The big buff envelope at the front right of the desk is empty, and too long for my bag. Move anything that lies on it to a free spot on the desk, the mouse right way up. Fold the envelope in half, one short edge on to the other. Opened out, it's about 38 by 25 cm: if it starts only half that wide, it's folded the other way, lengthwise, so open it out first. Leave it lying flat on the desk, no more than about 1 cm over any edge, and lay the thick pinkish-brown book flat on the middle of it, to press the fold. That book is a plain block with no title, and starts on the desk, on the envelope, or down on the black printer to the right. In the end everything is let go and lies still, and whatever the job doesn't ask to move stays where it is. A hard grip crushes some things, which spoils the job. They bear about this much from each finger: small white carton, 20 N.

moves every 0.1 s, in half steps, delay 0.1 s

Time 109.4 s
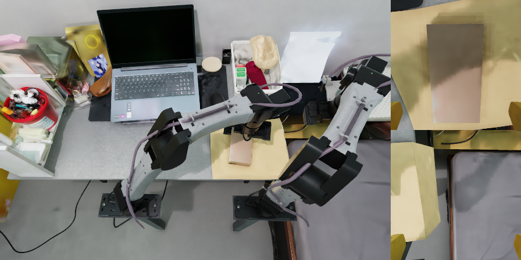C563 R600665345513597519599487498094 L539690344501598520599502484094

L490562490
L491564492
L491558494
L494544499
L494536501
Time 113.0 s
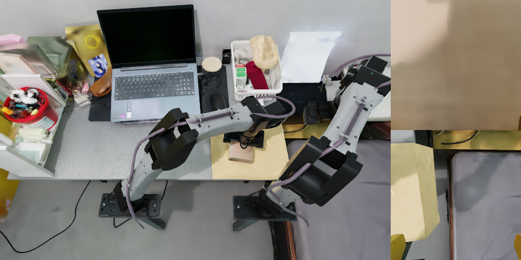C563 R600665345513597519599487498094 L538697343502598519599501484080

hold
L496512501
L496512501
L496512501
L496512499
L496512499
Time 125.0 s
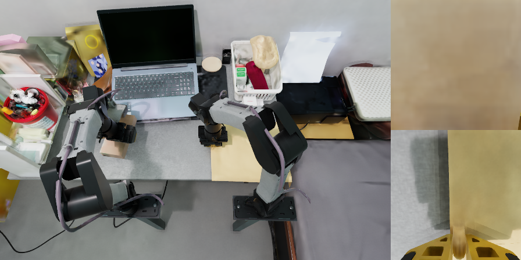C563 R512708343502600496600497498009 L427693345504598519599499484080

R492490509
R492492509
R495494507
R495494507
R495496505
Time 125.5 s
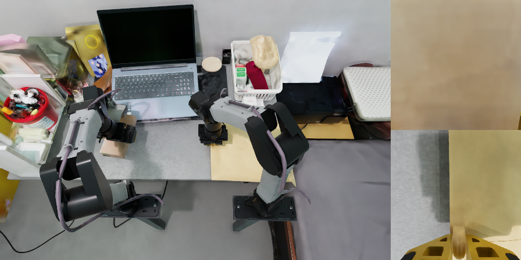C563 R512707344502600498600498498009 L427693345504598519599499484080

R495498503
hold
hold
hold
R492502497500500500490
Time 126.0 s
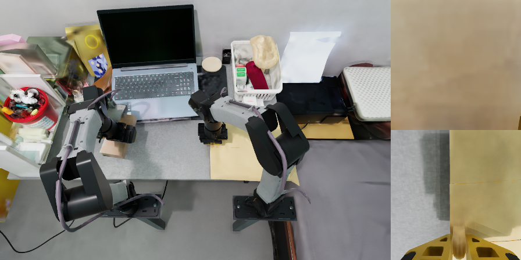C563 R512707344501600498600499498009 L427693345504598519599499484080

R485502495
R469502491
R452502486
R436506483
R432514482495506495492
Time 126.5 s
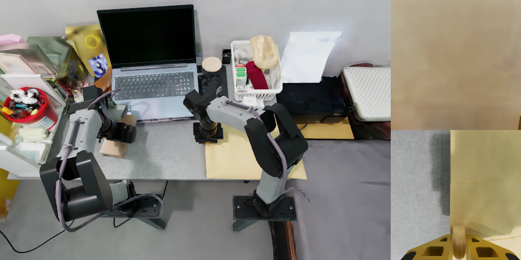C563 R503704344497600502600503502008 L427693345504598519599499484080

R436524483491510490492
R446528481490512488492
R462528483492512488492
R472528483492512486492
R481528482492510486492
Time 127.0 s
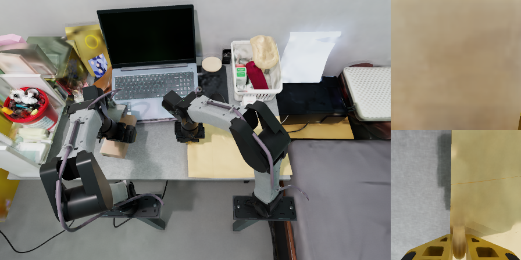C563 R488703345494600502600506502009 L427693345504598519599499484080

R485530483492510486492
R493530485492510486492
R496530485493510485492
R500532486493508485492
R500532486494508485492
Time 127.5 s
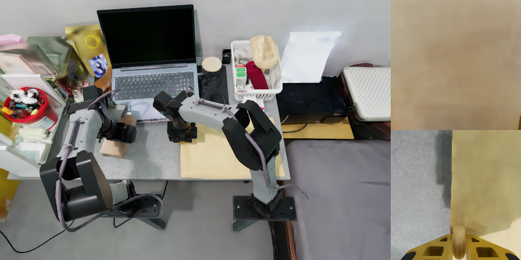C563 R482703344494600501600506502009 L427693345504598519599499484080

R500532486494508485492
R500532486494508485492
R504532487493508485492
R513532486493508485492
R517534487494508485492
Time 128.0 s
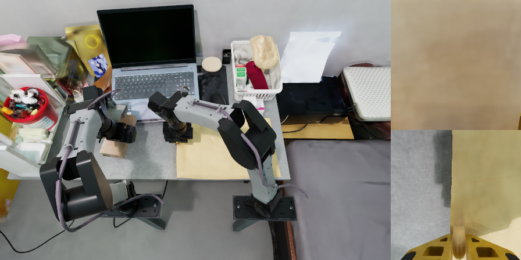C563 R480702344494600501600506501009 L427693345504598519599499484080

R517534487494508485492
R517534485494506485492
R519534485493506485492
R516528489494506487492
R515520493496506489492
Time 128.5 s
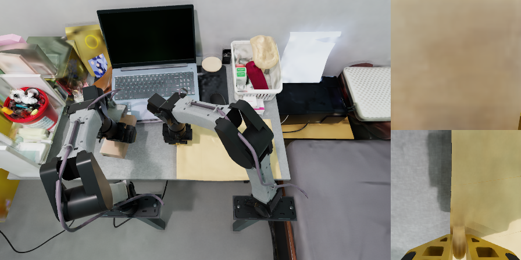C563 R481705343498600498600502500009 L427693345504598519599499484080

R511510498499504494492
R506504499
R506504501
R506504501
R506504501
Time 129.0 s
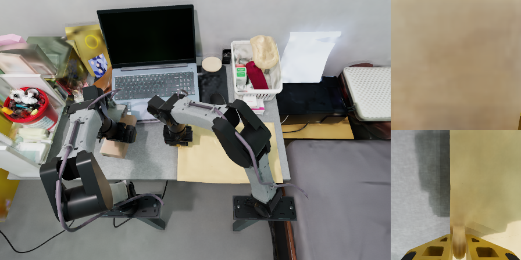C563 R481706342500600498600500498009 L427693345504598519599499484080

R504502501
R504502501
R504502501
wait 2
R506486501
R508472501502498502492
R515444505
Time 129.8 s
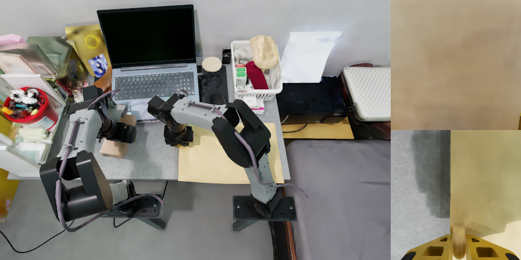C563 R483706341502600497600497498009 L427693345504598519599499484080

R519418507505500507492
R514404513508498512492
R514392523513500517492
R523390522511500516492
R529392519509498516492
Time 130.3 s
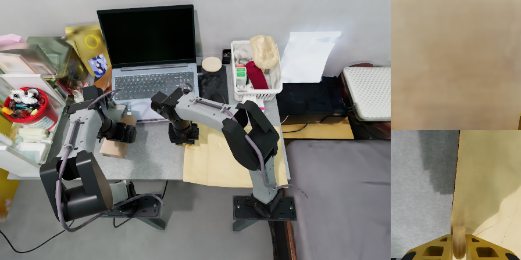C563 R490695339506600494600494498009 L427693345504598519599499484080

R535396518509498516492
R542402515509496516492
R547406512510496514492
R553412511510496514492
R557420510510496514492
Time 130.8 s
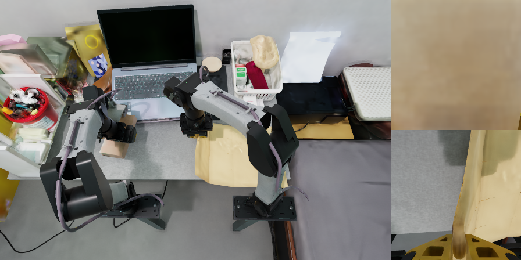C563 R503680340505600494600494497009 L427693345504598519599499484080

R561426508510496514492
R568436506510496514492
R575446501508494512492
R580454495507494509492
R583470490503492507492
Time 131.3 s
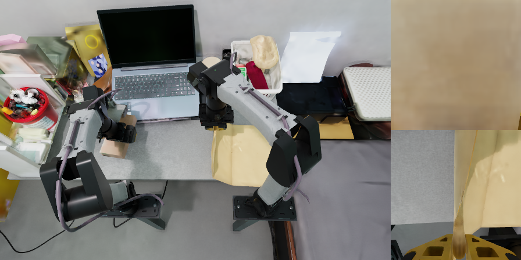C563 R516671341502600497600498495009 L427693345504598519599499484080

R585480490503492507492
R585486488503490505492
R585492488503490505492
R585500488503490505492
R583504488501490504492
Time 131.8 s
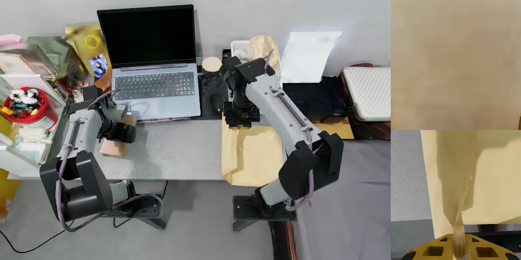C563 R534670340501600497600498493009 L427693345504598519599499484080

R581516490501488504492
R581528491500488502492
R579536491500486502492
R574542496502486502492
R569542502506484503492
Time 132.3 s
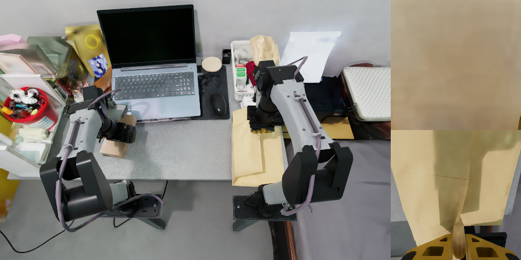C563 R551676339500600493600499493009 L427693345504598519599499484080

R562540503506486503492
R558546504506486503492
R554554507506486503492
R552560507503488505492
R546566506501488504492
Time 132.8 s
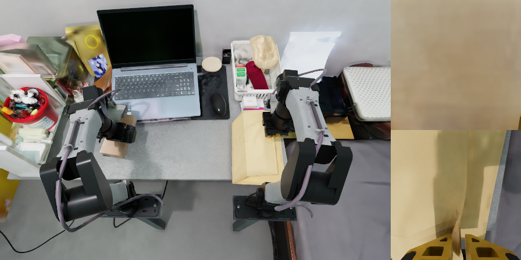C563 R564687340500600495600500496009 L427693345504598519599499484080

R539572507501488504492
R531568507501490504492
R528568505501492504492 L516500499500506500490
R524570504503492505492 L533500499500512500490
R516562501503494505492 L559500498500520500490
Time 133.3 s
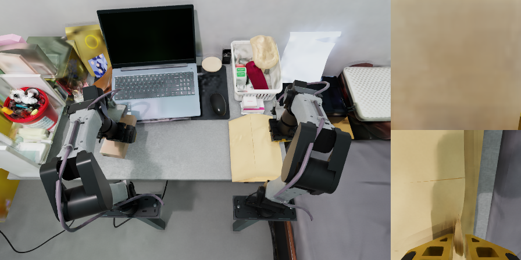C563 R572701343500600496600500499009 L428693346504598519598500482080

R509548497501494504492 L582502494500526500490
R502536498503494505492 L583504490498524500490
R502526500503496505492 L582510486496524499490
R502520500503496505492 L582514482494524501490
R502516502504498503492 L588514483494526501490
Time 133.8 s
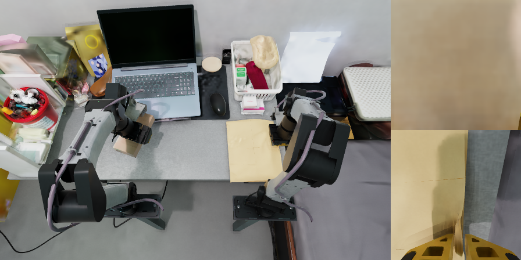C563 R574709343500600496600500500009 L445692346508598520592500461080

R500510502506498503492 L558514483494514501490
R500506500506498503492 L557514487496514501490
R500504502506498503492 L566514491496518501490
L585514492496526501490
L560512496496516501490
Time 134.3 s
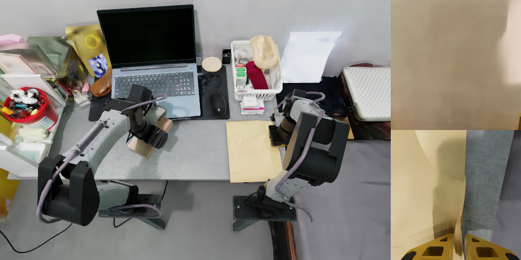C563 R574710343500600496600500501009 L460693344511598517584500446080

R500502502503498505532 L560506502498516502490
R500500502503498505532 L572502504500518500490
R498498502504498503521 L589502503500526500490
R496498501 L562502503500516500490
R496498501 L562504503500516500490
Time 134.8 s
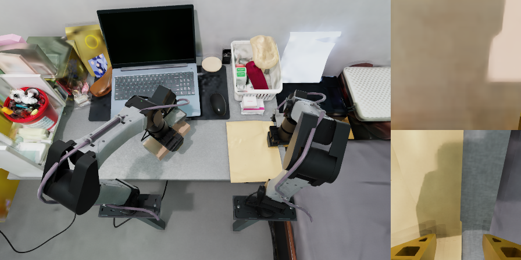C563 R575711342500600496600500502039 L473693343513598515575500433080

R497496504 L573504502500520500490
R497496504 L591506501500528500490
R499496504 L565506501500518500490
R501490504 L565506499500518500490
R501486504 L573504498500522502490
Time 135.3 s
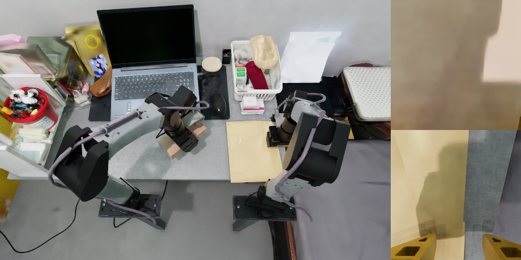C563 R574711343499600497600501502039 L486693344515598513565500424080

R501484504 L594504498500528502490
R503486507 L567506499500522502490
R509472508504502499500 L563508497500522502490
R514458511505502497500 L572508496500526500490
R520444516509500495500 L590508493500532500490
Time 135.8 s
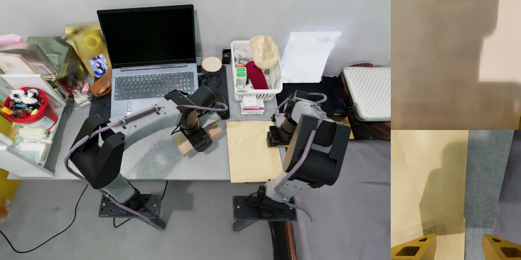C563 R574709341498600497600502501039 L500693344517598511553501415080

R519454521509500493500 L566508493498526502490
R529446519509500493500 L568508491498526502490
R538438515510500491500 L575508490498530502490
R548424516512498490500 L593510490498536500490
R537438519512496490500 L569512486498528502490
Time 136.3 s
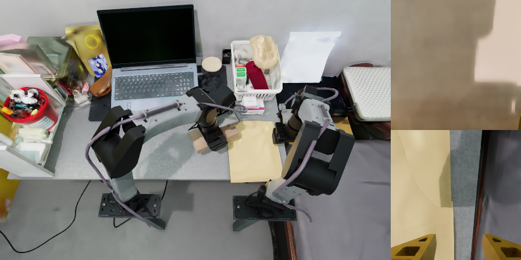C563 R579699342500600502600500500039 L516693345519598510538502408080

R540438517510496488500 L567512485496528501490
R543434511508498487500 L576510485496530501490
R555420511513498486500 L595510488498536500490
R544436514510498488500 L572512482496530499490
R545436512510496488500 L570514480496530499490
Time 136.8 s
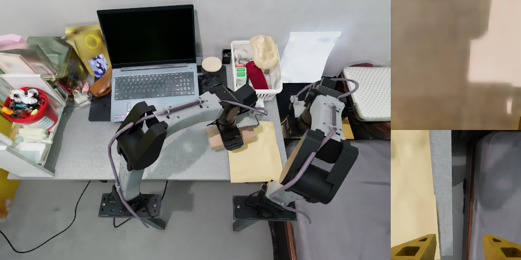C563 R586688344504599509600496500039 L531693345520598507521502402080

R545432508508496487500 L574514482496530501490
R556420507511498486500 L594514484496534499490
R557412510513498484500 L593526477494534501490
R554416507511498486500 L583536476494530501490
R546426506508498487500 L571540476494524501490
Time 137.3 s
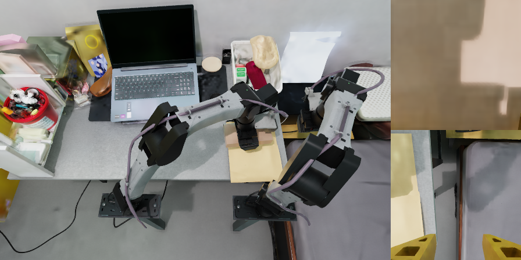C563 R594676344509599514600491499039 L545694345520598503507502400080

R534446506506496489500 L550532478494518501490
R525460506506496491500 L538534478496512501490
R518468503503498494500 L530534479496510501490
R516468503 L528538478496508501490
R515470505 L526538480496508501490
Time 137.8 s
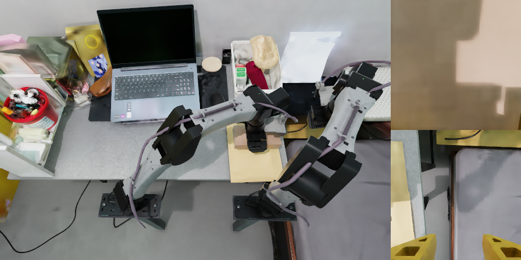C563 R598670344512598517599488500039 L551698344519598502501501400080

R513474506 L523536482496506501490
R513478506 L523530482496506499490
R511484506 L523530484496506499490
R509488508 L521532483496506499490
R507490507 L519532483496506499490
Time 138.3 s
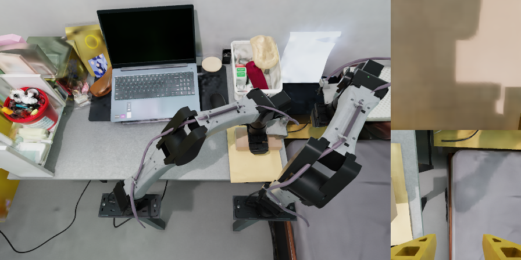C563 R600667344513597518599486500039 L553702345519598501501501400080

R507490507 L516528480496506499490
R507492507 L512524480496506499490
R505496505 L510522477496506501490
L506524477493506503490
L504524476493506503490
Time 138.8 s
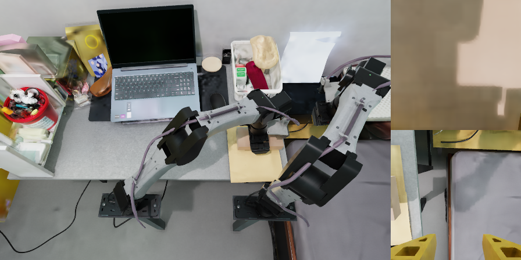C563 R600666344513597518599486500039 L555703345521598502501502400080

L504524476493506503490
L504522478495504503490
L501520484495504503490
L497514491
L496510497
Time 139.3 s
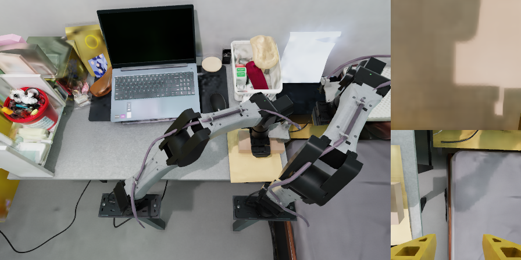C563 R600666345513597518599486500039 L556705342520598499498500400080

L496506501
L498504502
L498502502
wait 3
L487488502
L477476502
R493508503 L453460500
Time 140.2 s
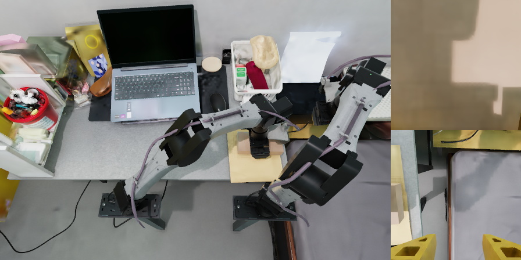C563 R600666345513597518599486500039 L553708341516599497497497400080

R485514506 L438436504
R481520507500500502500 L439414510506498491490
R467536513499500506500 L434414517506498489490
R455550515497502508500 L431424514508498487490
R444558517496504510500 L419436510506500489490
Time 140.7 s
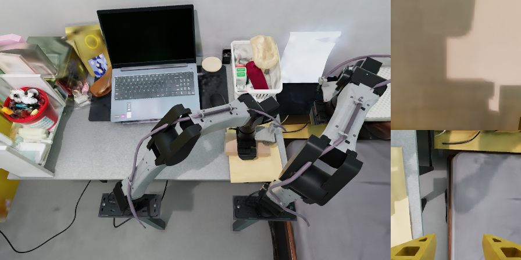C563 R598669347512597518599487502039 L540704340514599496498496400080

R456546511499506508500 L444446509506500489490
R456552511499506508500 L445448511506500489490
R449560516498506510500 L439450510506500487490
R440564516498506512500 L428450506506500489490
R440572516498506514500 L443450511508500489490
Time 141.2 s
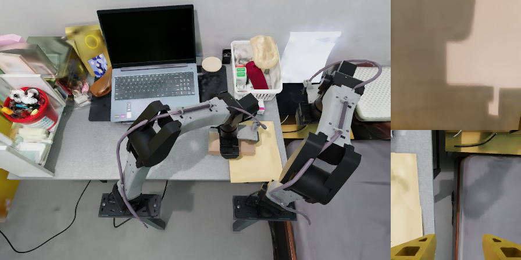C563 R589679352509598519600491501039 L523701340515599496499496400080

R440580518498508514500 L460452511508502489490
R441580514495506515500 L472458507508502489490
R446574509496506513500 L485464507506502491490
R452564506496506511500 L495464507506500491490
R457556503496506511500 L501464508506500491490
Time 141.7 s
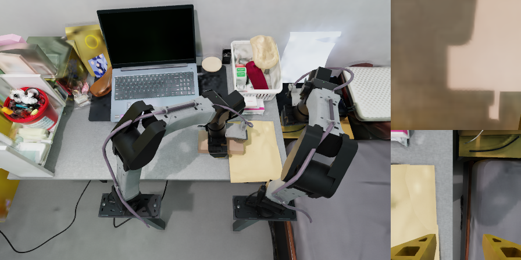C563 R582690356505598519600495500039 L518700341515599496497497400080

R462550499496506511500 L501464508506498491490
R466544498496504510500 L501464508506498491490
R470538497497504508500 L501464508506498491490
R472534497497502508500 L501468506506498491490
R474532496499502508500 L501480504503500494490
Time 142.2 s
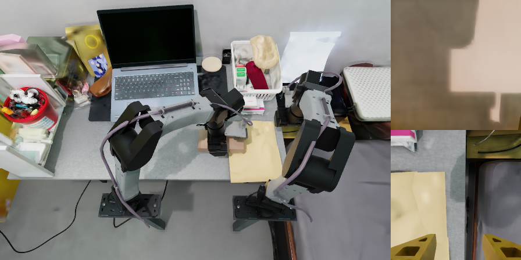C563 R579695358503598519600498499039 L518696342519598499498499400080

R472534495499502508500 L500494500
R470534495497502508500
R472534495497502508500 L498504500
R475528494497502506500 L498504500
R479524490497502506500 L498504500
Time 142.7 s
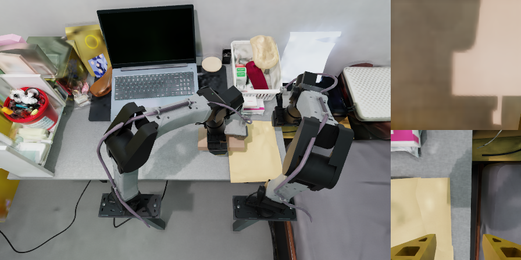C563 R577697359501598520600499498039 L518695342520598499498500400080

R480520488497500506500 L500504500
R482520489
R482520489
R484520489
R485514491
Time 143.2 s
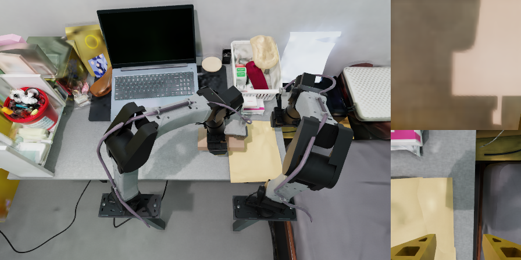C563 R576699358500598519600501498039 L518695342520598499498500400080

R490508496
R494504499
hold
hold
hold
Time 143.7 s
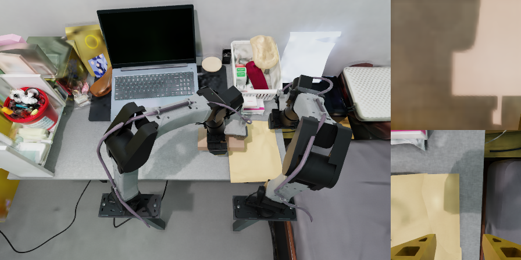C563 R575700358499598519600502498039 L518695342520598499498500400080

hold
R500512500
R498526502498500500500
R495544503
R495556505
R496540499
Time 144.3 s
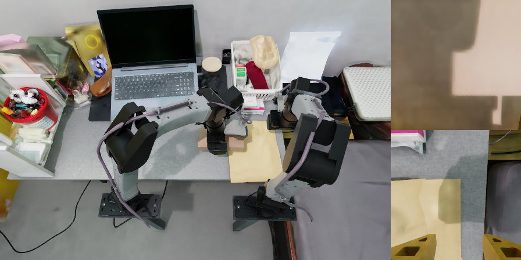C563 R574706360499598520600502498039 L518695342520598499498500400080

R498530500
R501524504
R503524507
R502522500
R502514500
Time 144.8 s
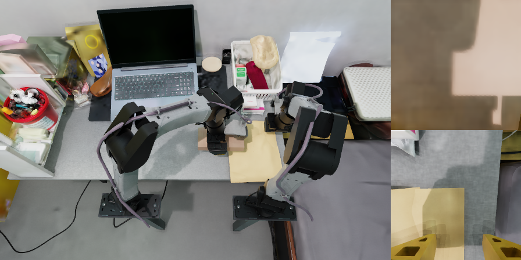C563 R574711360498598519600502498039 L518696342520598499498499400079

R504508499
R504504499
R502504498
R502504498500500498495
R504504499500500498495
R505502497498500498492
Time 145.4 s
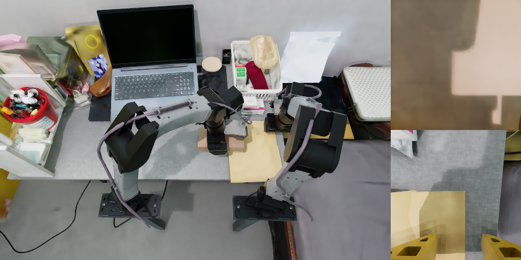C563 R573712361498598519600503498035 L518696342520598499498499400079

R507502497498502498492
R507502497498502498492
R507502497499502496492
R507502497499502496492
R507502497498502498492
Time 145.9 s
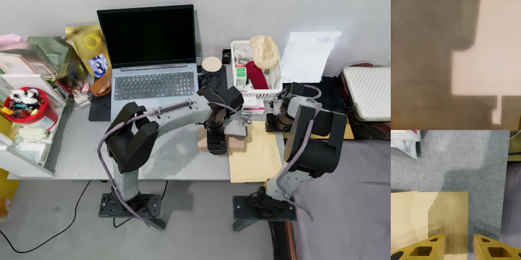C563 R573712361497598519600503498020 L518696342520598499498499400079

R505502497498500498492
R505502497498500498492
R503500496498500498494
R500500498498500500495
R500500498500500500495
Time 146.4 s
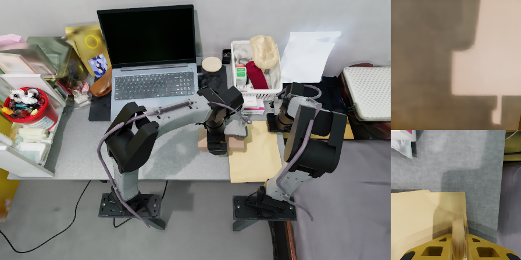C563 R574712361499598519600502498009 L518696342520598499498499400079

R500500498500500500495
R498500498500500500495
R498498498500500500506
R500494500
R502490502
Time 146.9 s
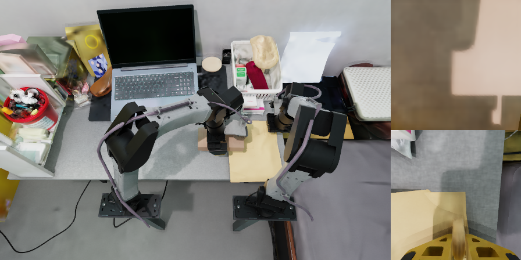C563 R574712361499598519600502498009 L518696342520598499498499400079

R505486505
R508486512
R511486518
R513486518
R516488523
R520490526
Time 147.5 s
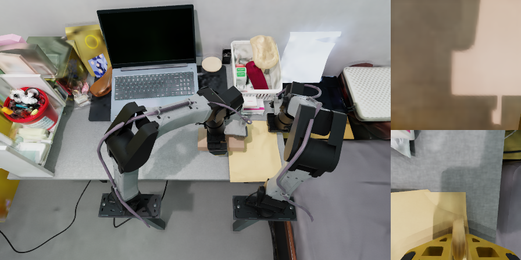C563 R574712361498599517600502498009 L518696342520598499498499400079

R520492526
R520492526
R516494523
R517492521
R515492521
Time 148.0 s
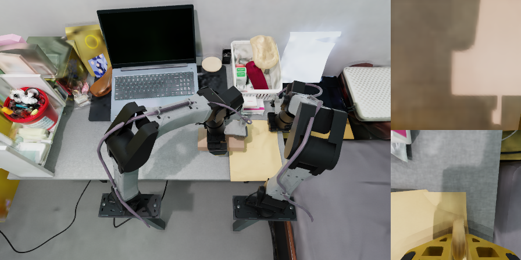C563 R575712362498599517600502498009 L518696342520598499498499400079

R515492521
R515492521
R515492521
R515492521
R515492521
R515492521
R515492519
R515492521
R515492521
R515492519
R511492516
R512492514
R508492514
R504494511
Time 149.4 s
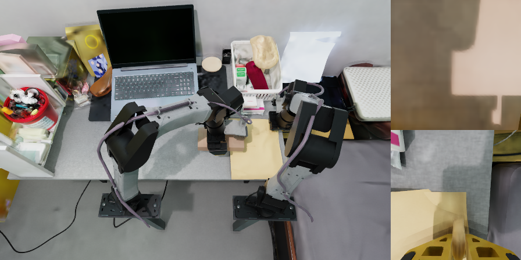C563 R576712363498598517600502497009 L518696342520598499498499400079

R503494509
R501494506
R501494506
R499494506
R499494506
R499496504
R497496504
R498496502
